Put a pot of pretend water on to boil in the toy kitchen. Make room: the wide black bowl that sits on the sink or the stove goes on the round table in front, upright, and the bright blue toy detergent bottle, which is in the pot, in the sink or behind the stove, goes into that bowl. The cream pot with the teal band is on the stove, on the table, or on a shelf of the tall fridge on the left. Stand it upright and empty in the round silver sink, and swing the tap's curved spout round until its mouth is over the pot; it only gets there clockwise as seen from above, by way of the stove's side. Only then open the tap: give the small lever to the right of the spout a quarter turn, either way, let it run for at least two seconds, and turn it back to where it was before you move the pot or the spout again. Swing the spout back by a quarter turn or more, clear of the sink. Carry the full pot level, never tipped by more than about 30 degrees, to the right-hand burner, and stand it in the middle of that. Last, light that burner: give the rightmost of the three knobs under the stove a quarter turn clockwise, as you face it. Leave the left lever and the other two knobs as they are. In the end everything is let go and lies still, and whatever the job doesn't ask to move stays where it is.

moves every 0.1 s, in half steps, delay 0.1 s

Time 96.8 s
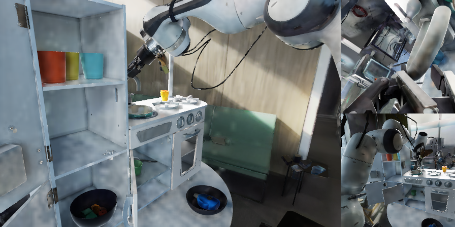C516 R449524474432570521506534406040e567477367

R514504481477536505500
R512504479475536506500
R512504479477534505500
R513504483484526503500
R515506486492518500500
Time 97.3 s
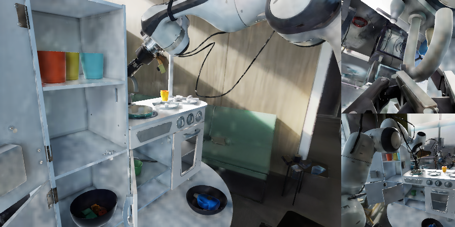C516 R448524471432570522489519403040e567476365

R516506490498512498500
R517506492500510498500
R517506494500508498500
R517506494500508498500
R517504494500508498500
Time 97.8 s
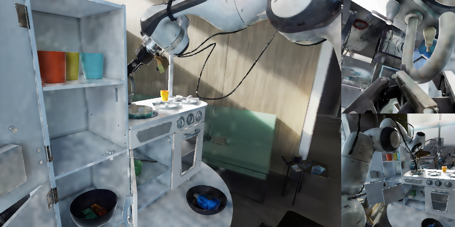C516 R449524471433570522485517403040e567475364

R513504495
R509502496
R504502499
hold
R497502503
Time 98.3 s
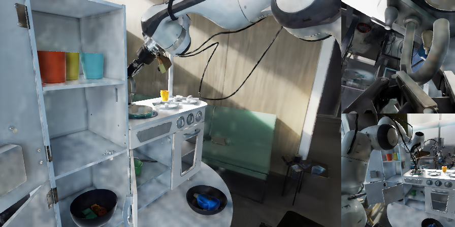C516 R451524470434571525482517403040e568474362

R497500503
R495500503
R495500503
R495500503
R497500503
R497500503
R497500503
R497500505
R497500505
R497500505
R497500505
R497498503
R497498503
R497498503
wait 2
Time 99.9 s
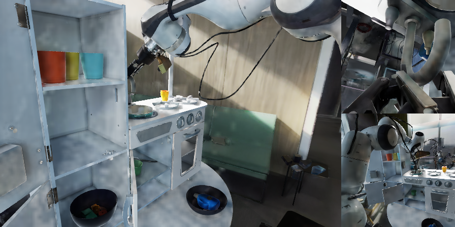C516 R451524470434571525482517403040e568474362

hold
hold
hold
R515478493
R528454488
R545436492504492499500
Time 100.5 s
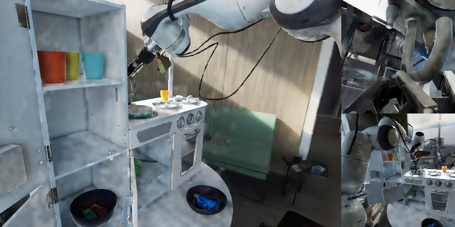C516 R450523471433570525482517403040e568474362

R560426495507488496500
R565444514515474495500
R558466532521464493500
R549488545523458495500
R539500555525454494500
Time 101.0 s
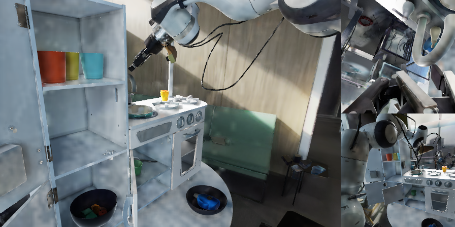C516 R460513475432570524495528404040e572473363

R527506560526452496500
R522506563528452496500
R515508560528452498500
R512512555528450498500
R506522546528450498500
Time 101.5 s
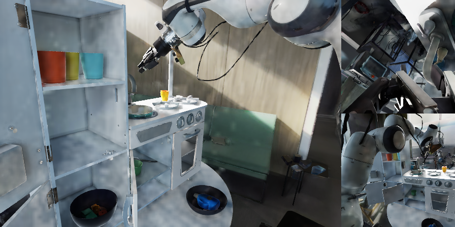C516 R465515485431570519519543412040e572478371

R502532538528450498500
R498546527528452498492
R494558520528452498492
R492562510528454496491
R493558504526458496500
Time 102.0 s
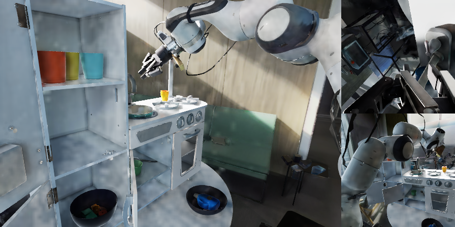C516 R465523491428568511543557430031e572487380

R494550501522464497500
R498530498514474497500
R502524498512478497500
R503518495510480498500
R503518495510482498500
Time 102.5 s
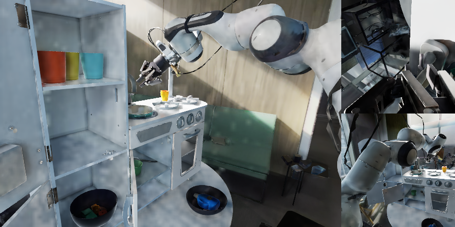C516 R463532492427568507555563445028e571492384

R503520495510482498500
R503520495507484496500
R503520495507484496500
R503518495507484496500
R505514495506486499500
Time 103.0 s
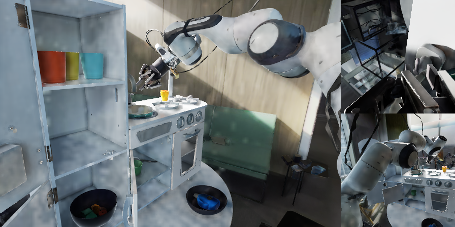C516 R462536492428569505559566453028e570494385

R505508495504490499500
R507504494502492498500
R507500492
R507498492
R505498493
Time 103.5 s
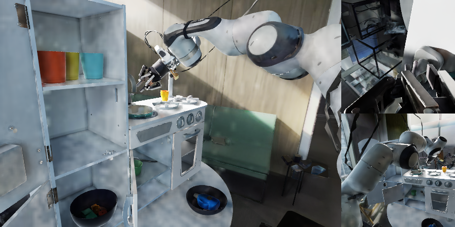C516 R462537492428569505561566457028e570495386

R507500492
R505500495
R505500497
hold
hold
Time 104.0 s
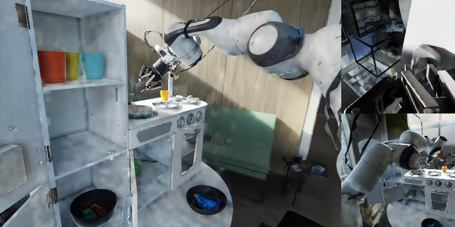C516 R463537491428570503562566458028e570495386

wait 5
R484514501
R467528501
R457536501
R452538504
R455532508
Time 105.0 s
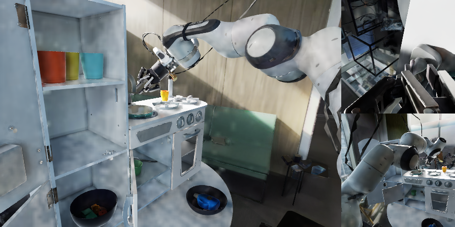C516 R460541490429570501563565459028e569497387

R461524511
R470516513500506502487
R476510513500508502487
R486506511492516502490
R495506505484524501500
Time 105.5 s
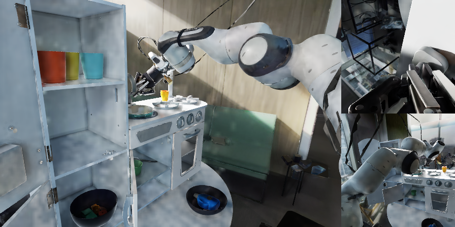C516 R456545490428569500563565458015e566502388

R498504500474534502500
R501504496467538501500
R504502489463542500500
R507500486461544500500
R511496483461544500500
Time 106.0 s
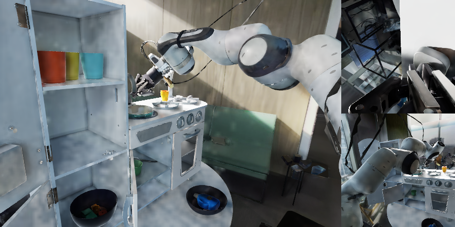C516 R455546490428569501555558439015e566502388

R513496483459544499500
R514496481459546499500
R515496482459546499500
R512498481461546498500
R512498481461546498500
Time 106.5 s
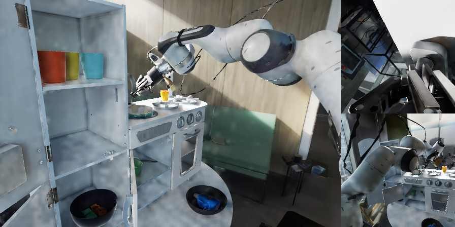C516 R456546489427568500537540416015e567499387

R512498481461546498500
R512498481461546498500
R512498481460546496500
R513498483458546497500
R511498483459546499500
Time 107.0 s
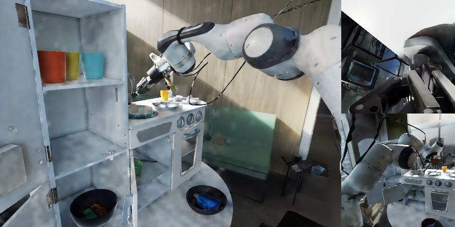C516 R456546487427569500516518403015e567496385

R511498485461546498500
R511498485461546498500
R511498485461546498500
R509496486461546498500
R509496486461546498500
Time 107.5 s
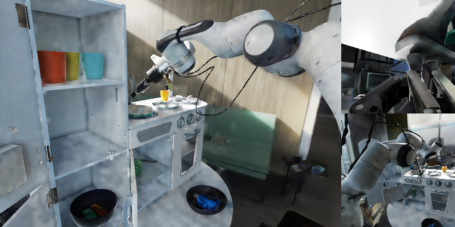C516 R456546485428569500491491401015e566494383

R509496486461548498500
R509496486461548500500
R509494486461548500500
R509494486461546500500
R511494485459546499500
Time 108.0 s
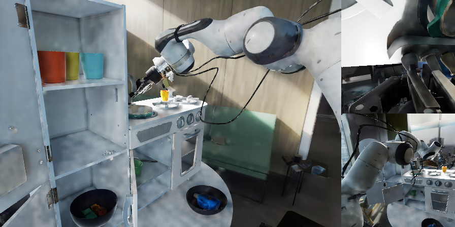C516 R455546483428569500471470409015e566492381

R509494486459548499500
R510496490471536498500
R512496491484526500500
R513496493492518500500
R513496493494514499500
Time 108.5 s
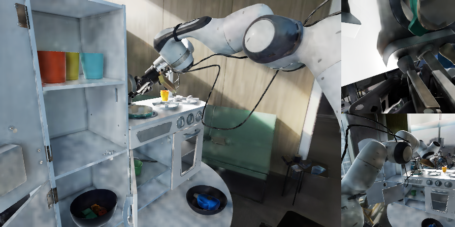C516 R455546482428570500456455422015e565491380

R513496495496512499500
R513496495498510498500
R511498494498508498500
R508504492
R507508492
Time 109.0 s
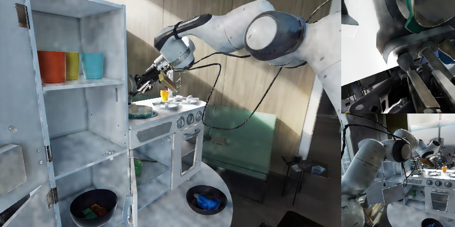C516 R456544482428569503453454425015e565489378

R503510495
R500510498
R498506500
R496502501
R497498503
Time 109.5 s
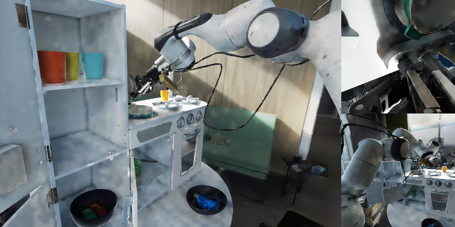C516 R457545481429570503451453426015e565487377

R497498503
R497498503
R497498503
R497498503
R497498503
R497498503
R497498503
R497498503
R497498503
R497500503
hold
R498504502
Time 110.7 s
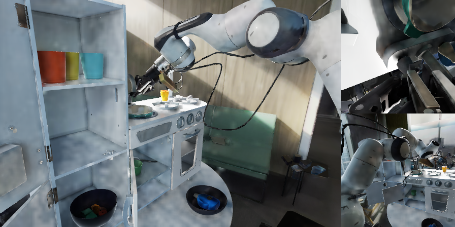C516 R457545481429570503452454426015e565487377

R498504500
hold
hold
hold
hold
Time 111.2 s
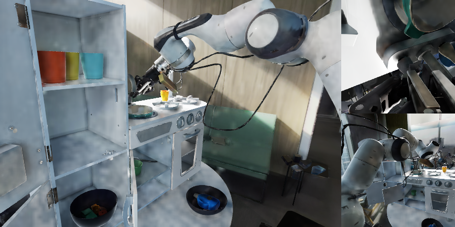C516 R456545481428570503452453426015e565488378

hold
hold
hold
hold
hold
hold
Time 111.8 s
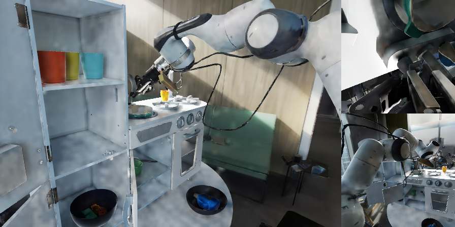C516 R456545481428570503452454426015e565488378

hold
hold
hold
hold
hold
